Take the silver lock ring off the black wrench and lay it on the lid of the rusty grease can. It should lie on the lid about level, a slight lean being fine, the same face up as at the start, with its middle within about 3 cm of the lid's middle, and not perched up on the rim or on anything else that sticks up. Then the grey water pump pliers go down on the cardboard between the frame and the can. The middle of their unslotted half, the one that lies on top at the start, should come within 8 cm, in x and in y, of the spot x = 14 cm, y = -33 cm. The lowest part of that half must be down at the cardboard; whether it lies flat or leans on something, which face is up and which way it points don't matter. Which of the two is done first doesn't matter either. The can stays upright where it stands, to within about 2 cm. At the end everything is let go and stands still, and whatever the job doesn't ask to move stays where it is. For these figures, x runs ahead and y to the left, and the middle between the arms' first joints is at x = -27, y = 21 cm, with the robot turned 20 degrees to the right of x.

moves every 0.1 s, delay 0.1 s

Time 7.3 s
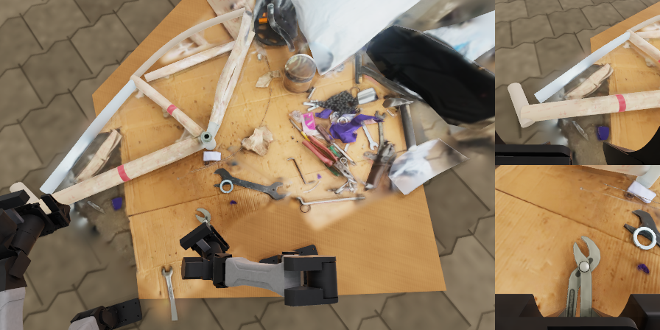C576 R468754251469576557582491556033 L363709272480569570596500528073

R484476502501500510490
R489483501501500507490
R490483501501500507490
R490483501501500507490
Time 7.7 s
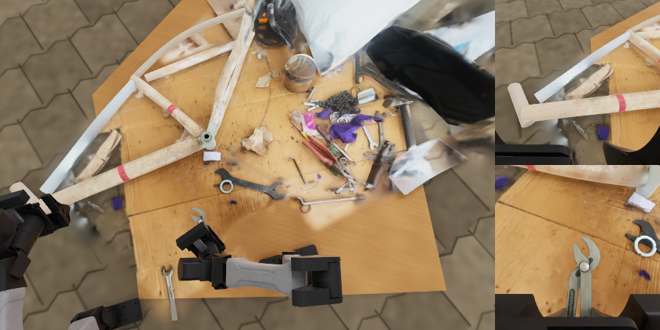C576 R465750251466575557582494556033 L363709272480569570596500528073

R490484501501500506490
R491488501501500505490
R494492501501500503490
R497496501
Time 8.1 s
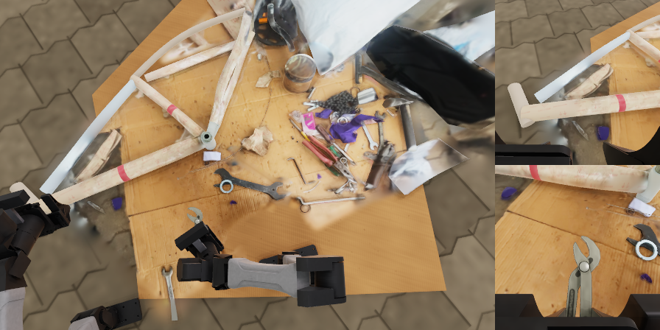C576 R463747251463573557583498556033 L363709272480569570596500528073

R498498501
R498498501
hold
hold
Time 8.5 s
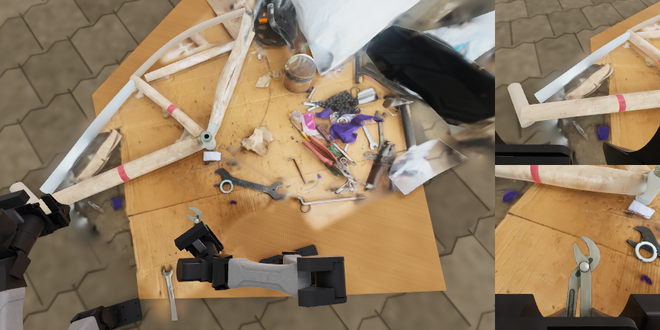C576 R463747251462572558583498556033 L363709272480569570596500528073

hold
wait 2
R503500510500503500490
R506499519500506500490
R511499531500509500490
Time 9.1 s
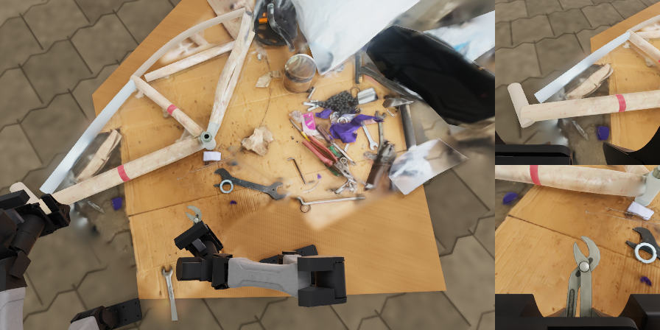C576 R463746253463572559584498555033 L363709272480569570596500528073

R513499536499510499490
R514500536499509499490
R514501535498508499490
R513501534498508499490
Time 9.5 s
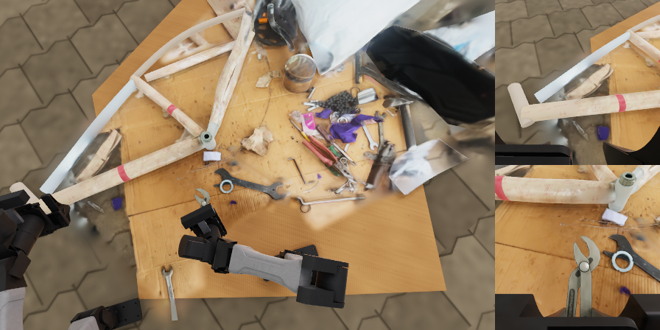C576 R467745266472571564591498542033 L363709272480569570596500528073

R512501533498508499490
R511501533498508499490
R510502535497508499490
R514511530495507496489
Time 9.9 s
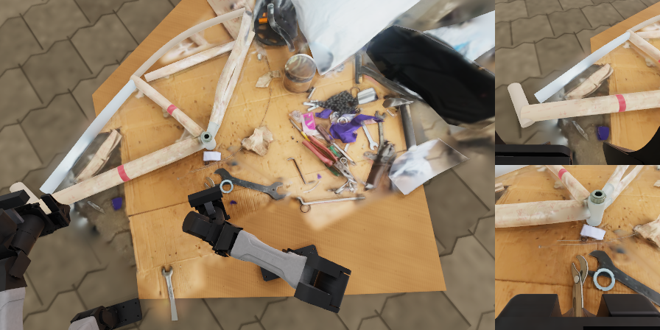C576 R471741281478568570596501529006 L363709272480569570596500528073

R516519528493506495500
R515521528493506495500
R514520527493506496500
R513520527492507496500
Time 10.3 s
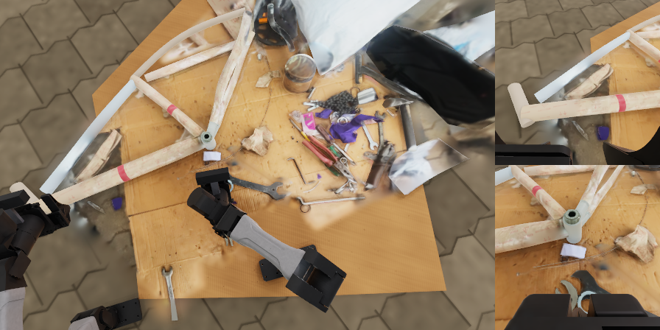C576 R476739294488567573599501516000 L363709272480569570596500528073

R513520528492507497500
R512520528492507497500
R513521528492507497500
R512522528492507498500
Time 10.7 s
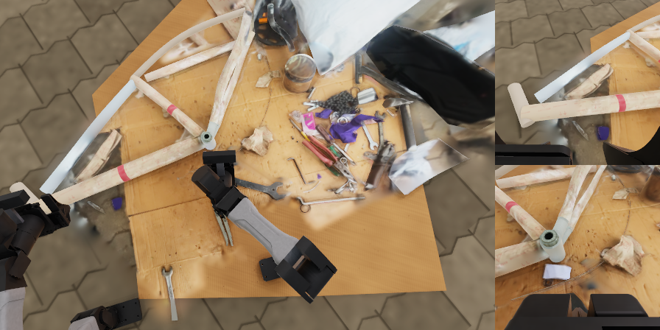C576 R480739308497567574600501503000 L363709272480569570596500528073

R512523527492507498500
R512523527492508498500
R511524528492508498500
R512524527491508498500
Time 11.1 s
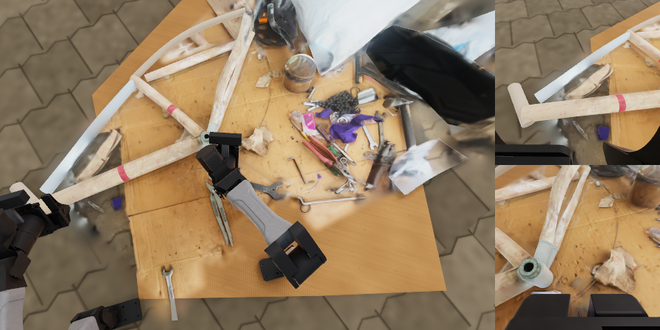C576 R484738321506567574600501491000 L363709272480569570596500528073

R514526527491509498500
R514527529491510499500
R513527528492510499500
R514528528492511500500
